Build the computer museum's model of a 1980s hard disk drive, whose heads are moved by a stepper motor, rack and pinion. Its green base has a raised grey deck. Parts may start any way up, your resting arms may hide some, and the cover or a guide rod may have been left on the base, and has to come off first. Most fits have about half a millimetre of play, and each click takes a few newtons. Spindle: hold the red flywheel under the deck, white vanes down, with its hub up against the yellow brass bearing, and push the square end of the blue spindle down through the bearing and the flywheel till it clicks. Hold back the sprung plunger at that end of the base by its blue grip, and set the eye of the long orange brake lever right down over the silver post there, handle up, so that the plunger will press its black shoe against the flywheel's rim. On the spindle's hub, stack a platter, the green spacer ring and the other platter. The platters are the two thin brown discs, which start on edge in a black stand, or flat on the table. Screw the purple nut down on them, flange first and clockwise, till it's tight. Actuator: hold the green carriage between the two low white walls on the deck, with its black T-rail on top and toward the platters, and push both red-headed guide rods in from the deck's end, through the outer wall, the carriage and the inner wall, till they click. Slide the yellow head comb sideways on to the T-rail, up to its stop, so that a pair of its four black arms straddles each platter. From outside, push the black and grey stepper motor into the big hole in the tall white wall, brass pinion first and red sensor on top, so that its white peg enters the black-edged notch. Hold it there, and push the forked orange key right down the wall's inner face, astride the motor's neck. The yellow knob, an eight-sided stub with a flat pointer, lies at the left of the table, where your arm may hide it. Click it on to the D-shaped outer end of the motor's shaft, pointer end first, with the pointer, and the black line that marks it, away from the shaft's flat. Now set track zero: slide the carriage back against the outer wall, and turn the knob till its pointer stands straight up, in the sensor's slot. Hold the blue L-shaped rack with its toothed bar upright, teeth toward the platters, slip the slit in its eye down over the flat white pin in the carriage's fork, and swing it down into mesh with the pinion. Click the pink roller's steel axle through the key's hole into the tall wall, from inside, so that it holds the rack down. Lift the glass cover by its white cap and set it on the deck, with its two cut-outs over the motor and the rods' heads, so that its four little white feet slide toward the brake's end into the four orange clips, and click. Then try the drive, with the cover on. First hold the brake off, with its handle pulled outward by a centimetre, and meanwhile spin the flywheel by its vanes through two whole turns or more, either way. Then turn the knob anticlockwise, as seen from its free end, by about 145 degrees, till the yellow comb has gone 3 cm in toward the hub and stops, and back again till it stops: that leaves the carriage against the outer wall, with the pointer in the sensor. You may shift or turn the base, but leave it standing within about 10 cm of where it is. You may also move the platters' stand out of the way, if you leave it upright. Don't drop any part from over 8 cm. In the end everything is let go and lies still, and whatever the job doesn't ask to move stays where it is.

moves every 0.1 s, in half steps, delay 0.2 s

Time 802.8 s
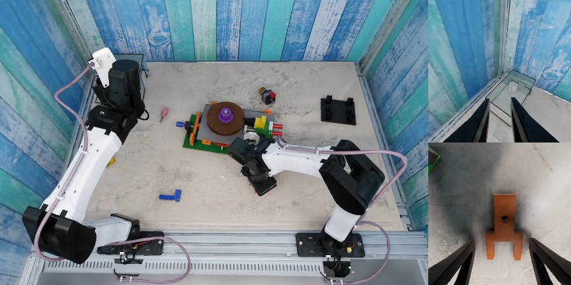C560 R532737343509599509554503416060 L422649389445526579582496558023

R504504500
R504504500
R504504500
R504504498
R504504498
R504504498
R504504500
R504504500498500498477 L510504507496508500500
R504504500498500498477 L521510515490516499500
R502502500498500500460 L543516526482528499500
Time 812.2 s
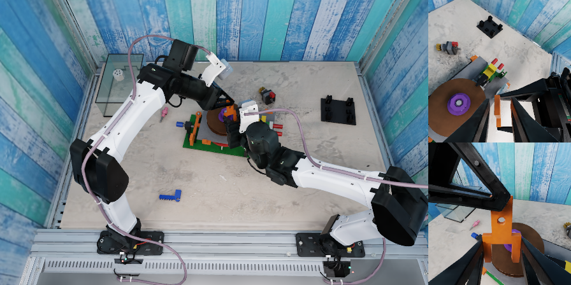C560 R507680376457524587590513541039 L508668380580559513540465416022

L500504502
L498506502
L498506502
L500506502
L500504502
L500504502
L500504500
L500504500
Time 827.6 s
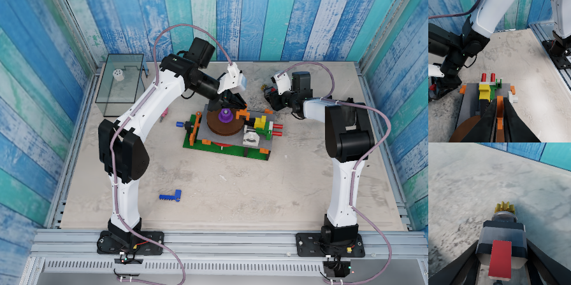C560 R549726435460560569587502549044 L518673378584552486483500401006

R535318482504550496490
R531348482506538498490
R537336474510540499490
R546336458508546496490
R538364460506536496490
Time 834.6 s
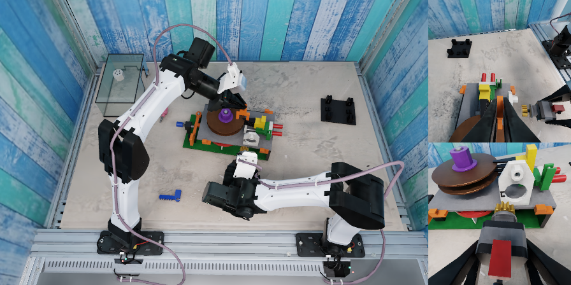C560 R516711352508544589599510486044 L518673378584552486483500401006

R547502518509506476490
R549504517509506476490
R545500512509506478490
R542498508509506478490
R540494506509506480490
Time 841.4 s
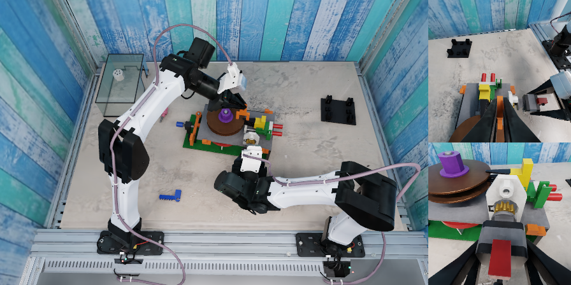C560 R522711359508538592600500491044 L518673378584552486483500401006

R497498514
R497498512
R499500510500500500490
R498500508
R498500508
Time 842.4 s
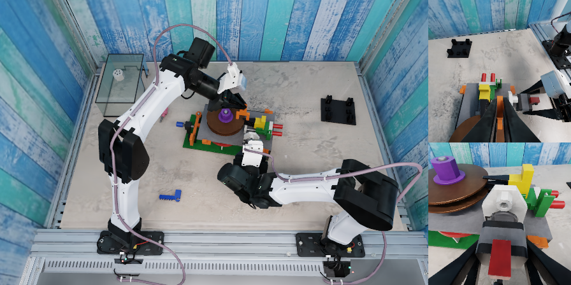C560 R524711363509538592600500491044 L518673378584552486483500401006

hold
hold
hold
R498500508
R497500514
R497500512
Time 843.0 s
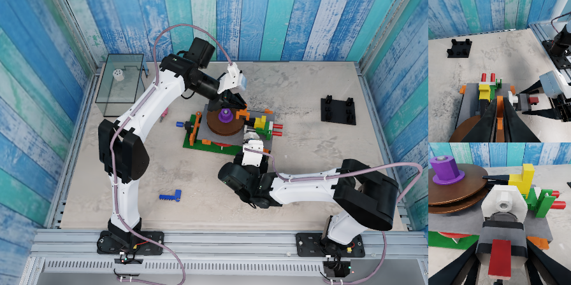C560 R524711364508538592600500491044 L518673378584552486483500401006

R495500510
R495502510
R497502512
R497504512
R497506510500500498490
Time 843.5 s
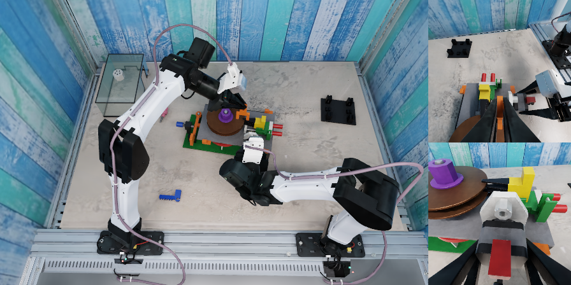C560 R524711366508538592600500491044 L518673378584552486483500401006

R501504512
R501504510
R500504508
R500502506
R500502504
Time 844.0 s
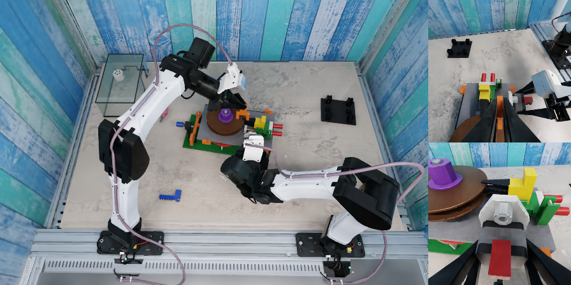C560 R524711367508538592600500492044 L518673378584552486483500401006

R500504504
R500504504
R500502504
R500502504
R502500506504506506490
R504498506507506514490
R504498506507506514490
R504498506505506512490
R504496506500506494490
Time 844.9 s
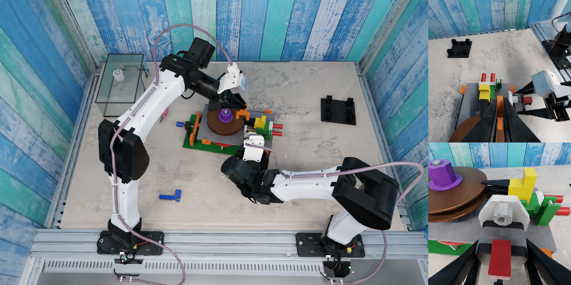C560 R524711367507538592600501492044 L518673378584552486483500401006

R504498506499506480490
R506498506499506480490
R506496506499506484490
R504496506498504494490
R504496506500504502490
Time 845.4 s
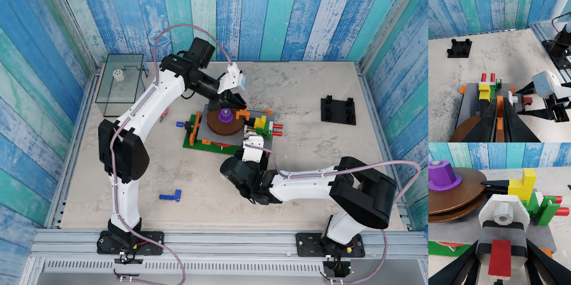C560 R524711367509537593600500491044 L518673378584552486483500401006

R504496506
R504496506
R504496506
R504498506
R504498506
R504496506
R504496506
R504496506
R502500502 L520506505504500498495
R500504500498500500490 L540510508506498496495
R500502502 L552526505508498496495
L554540501506498496495
R502502504 L538532508506496498495
L523524511508496496495
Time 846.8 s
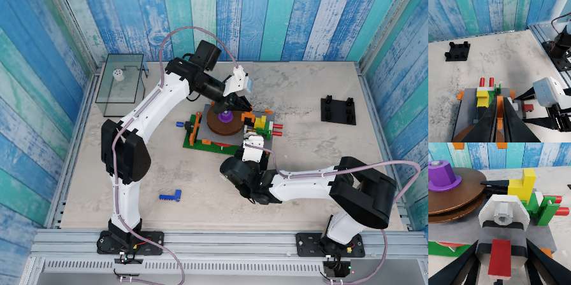C560 R524711367509537593600500490044 L523675376584552485482501402006

L515518511508496496495
L512524507506498498495
L510518505506498498495
L508510504506498496495
L504512504506498498495
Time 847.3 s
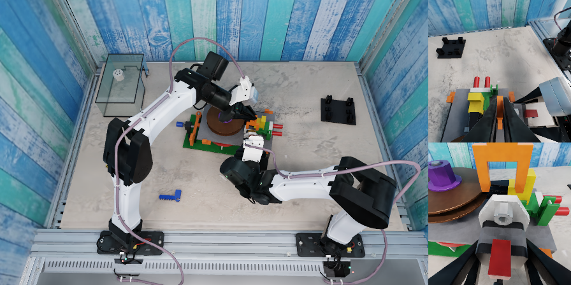C560 R524711367509537593600500490044 L527683375584552484481499402006

L504504506506498498495
L504500504506498498495
L504502502506498498495
L502508500
L502504502
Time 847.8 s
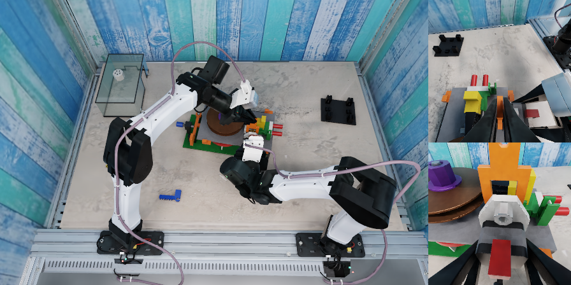C560 R524711367509537593600500490044 L527686374583553483481498402006

L504496506506498498495
L504490508506498496495
L504488508506498496495
L504488508506498496495
L504488508506498496495
L504490508506498498495
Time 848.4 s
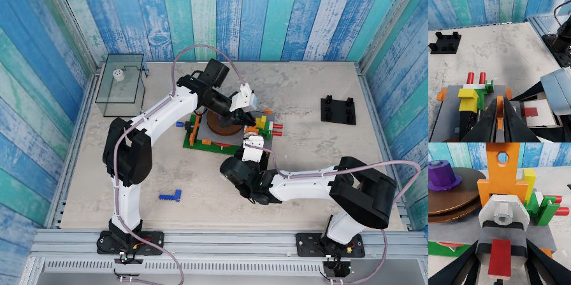C560 R524711367509537593600500490044 L526688373583553482481497402006

L502492506
L502496504
L502496502
hold
hold
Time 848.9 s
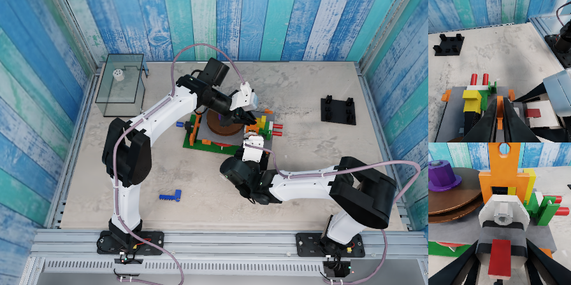C560 R524711367509537593600500490044 L527687374583553484482500402006

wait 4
L500500498
L500502494498498502495
L500504492
L501508490496500502495
L498514492
L496518496494500504495
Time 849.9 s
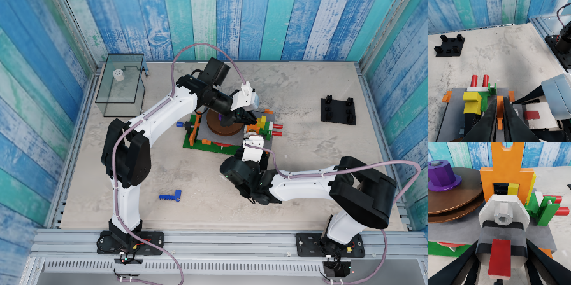C560 R524711367509537593600500490044 L527686374583553485482501402006

L496518496494500504495
L496518496494500504495
L496518496494500504495
L496518496494500504495
L496518496494500504495
L496516496
L498514498
L498510498
L498508498
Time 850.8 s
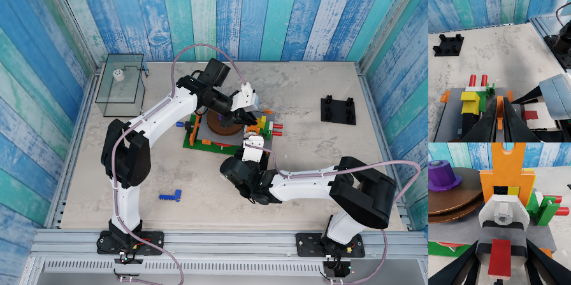C560 R524711367509537593600500490044 L527686373583553485482500402006

L500508498
L500508498
L500506500
L500506500
L500506500
L500506500
L500504500
L500504500
L500504500
L500504500
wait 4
L500508500500500498495
L500512502
L500514502
L500512502
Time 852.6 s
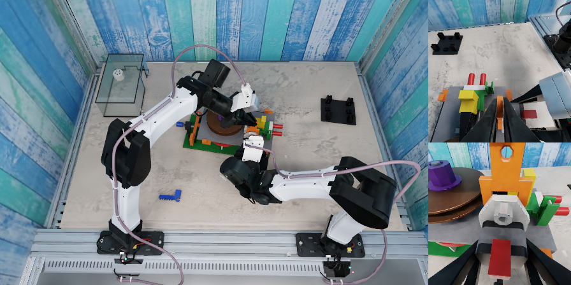C560 R524711367509537593600500490044 L527688373583554484482498402006

L500512500
L500512500
L500512500
L498512500
L498508500
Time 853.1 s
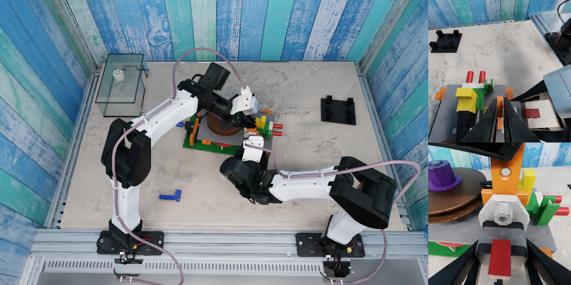C560 R524711367509537593600500490044 L527690373583554484482499402006

hold
hold
hold
hold
L500496498
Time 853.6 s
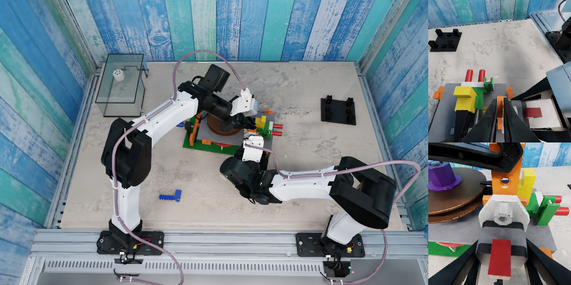C560 R524711367509537593600500490044 L527692373583554484482499402006

L500494498
L500494498
L500494498
L500494498
L500494496
L500494496
L500494498
L500494498
L500494498
L500494498
L500494498
L500494498
L500494498
L500494498
L500496498
L500494498
L500494498
L500496498
L500496498
L500502500
L500506500
L500508500
L500508500
L500508502
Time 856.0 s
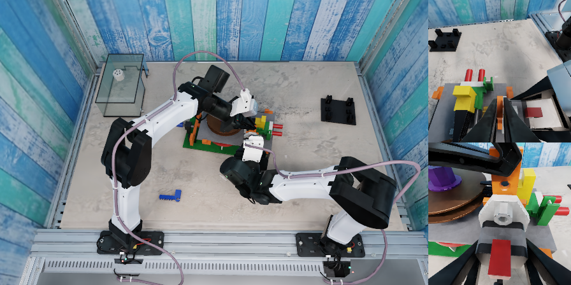C560 R524711367509537593600500490044 L527693373583553484482499402006

L500508504
L500508504
L500508502
L500508502
L500506502
L500504502
L500504502
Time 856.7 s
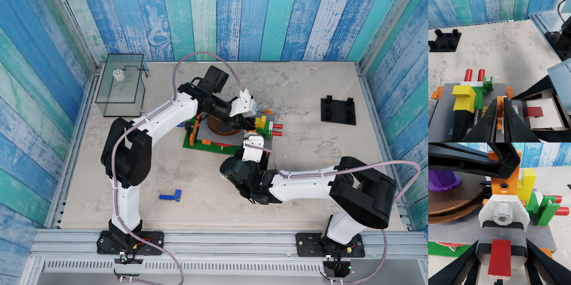C560 R524711367509537593600500490044 L527693373584552484482499402006

L500504502
L500504502
L500504502
L500504502
L500504502
L500504502
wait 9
L502508504
L504512506504498500495
L504512506
L504516504502500502495
L502514502
L502520500
L502520500
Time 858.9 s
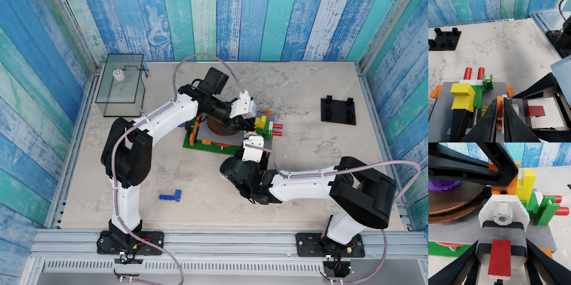C560 R524711367509537593600500490044 L527694373583553484482499402006

L502516500
L502512500
L502510500
L502510500
L502510500
L502510500
L502508500
L502508500
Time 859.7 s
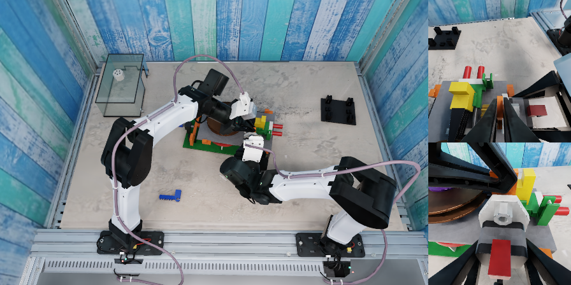C560 R524711367509537593600500490044 L527696373583553485482499402006

L502506500
L500506500
L500506500
L500502500
hold
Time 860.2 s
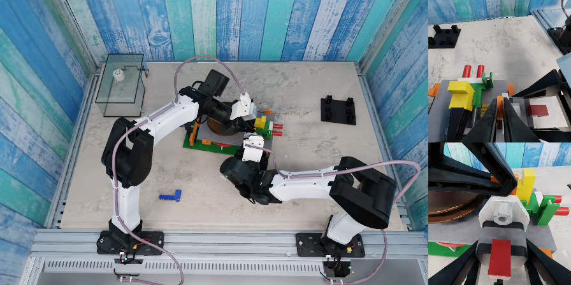C560 R524711367509537593600500490044 L527697373583554485483499402006

hold
hold
R500502504
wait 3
R500502504498500500526 L500500500498500500527
R500502504498500500526 L500500500498500500527
R500502502498500500523 L500498500498500500520
R494504496 L500494500
R490504493 L500492500
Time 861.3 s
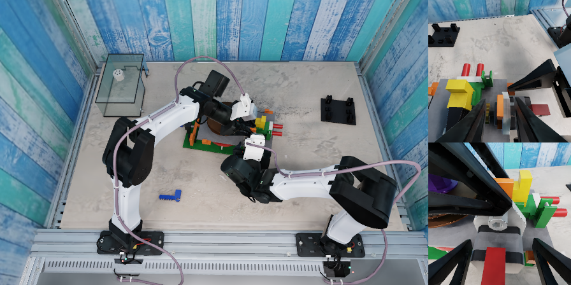C560 R525711368511536593599501488068 L527698373583554484483498402031

R492504494 L500492500
R499504486496500496500 L496490498
R509506478496502494500 L490486493498502502500
R510500464496504494500 L486474499500500500500
R512494453496504492500 L482462505
R510484452498504496500 L484462507
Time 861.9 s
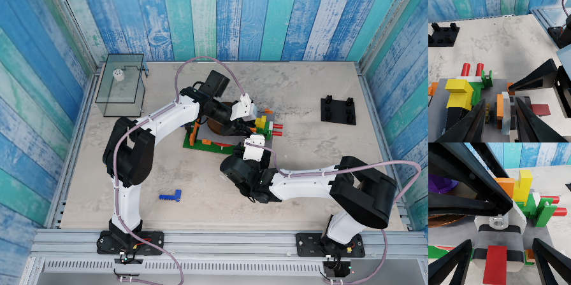C560 R525711367511537592599500488068 L527698373582554484482498402031

R510476454 L490462507
R514474461 L491464510506498494500
R516474465 L493466512506498494500
R518478471 L493466514506498492500
R515478477504502498500 L493464514506498492500
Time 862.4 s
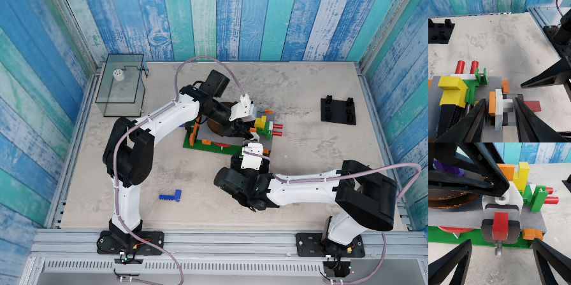C560 R523710360511539592599499488068 L526698371581556481481495402031

R511478481 L495466512506498492500
R507476482504500500500 L500468506506500494500
R503476484 L500474500506502494500
R501474484504500502500 L500476498504502496500
R505476488 L500484496
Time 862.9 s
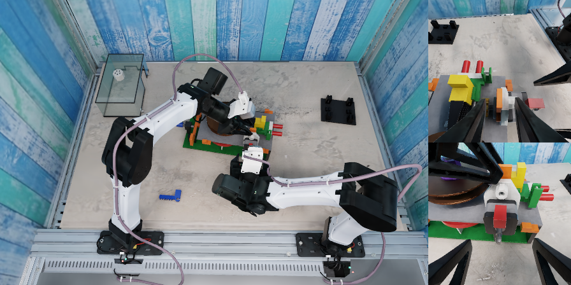C560 R523709356511538592599499489068 L525696373582555483483496402031

R510482491 L500492498
R512484495
R512484495 L500506498
R512484495 L500504500
R512484495 L500504500
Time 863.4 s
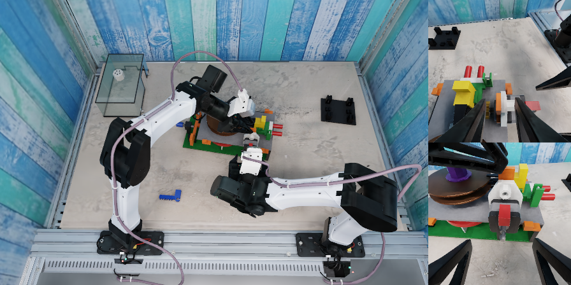C560 R522708355510538592599501489068 L525693373583554484482498402031

R510486495 L500504500
R506492496 L500504500
R504498498
hold
hold
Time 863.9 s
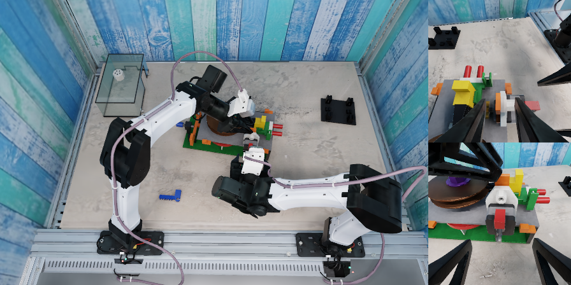C560 R523706354510537592599501488068 L525693373583554484482498402031

hold
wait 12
L484484505498496502500
L465464510496494502500
L445462521488482507500
L430458528481470511500
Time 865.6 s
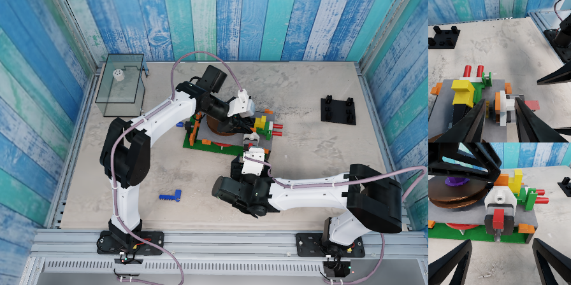C560 R523706354511537592599500488068 L524693373582554483482497402031

L427468524473464515500
L429476520469458516500
L431486520465454518500
L429492520465452520500
L425498518463450520500
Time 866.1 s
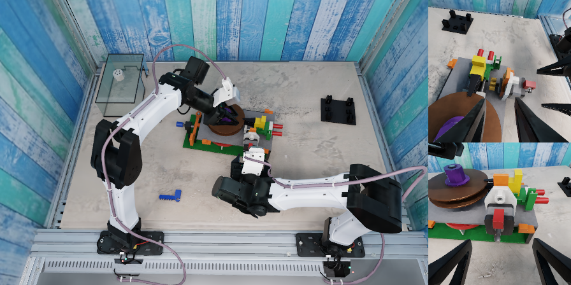C560 R523706354511537592599500488068 L512689378581557491499485401031

L423502516463450520500
L421504512461450520500
L421508508461448520500
L422512504461448520500
L420512500461448518500
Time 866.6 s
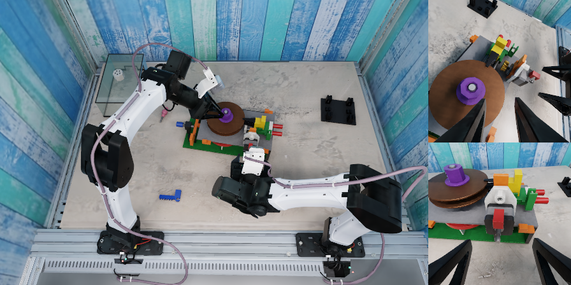C560 R523706354511537592599500488068 L499686383578563501528468409031

L420512498461448518500
L420512496459446518500
L420514492461446516510
L420514490461446516510
L421514486461446516505
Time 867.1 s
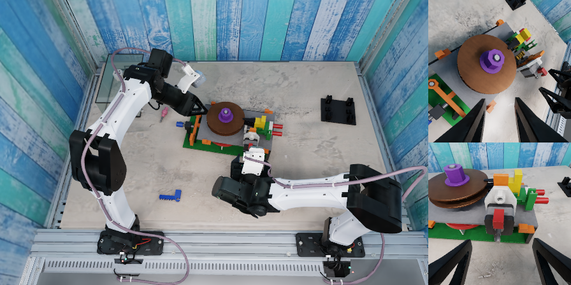C560 R523706354511537592599500488068 L486686385571570509554454429033

L421512486461446514500
L421514482461446514500
L421514480461446514500
L423514476463446514500
L423514474463444514500
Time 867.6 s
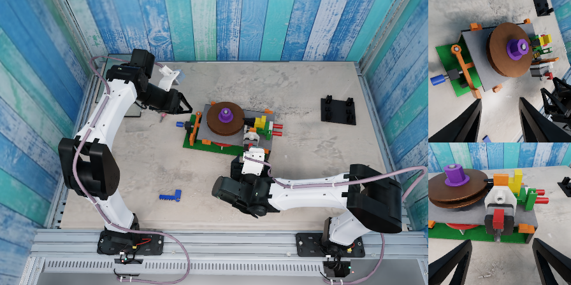C560 R523706354511537592599500488068 L473686385564575516574446458040

L423516472463444512500
L423516472463444512500
L425526478463444512500
L427534482463444512500
L427542486463442512500
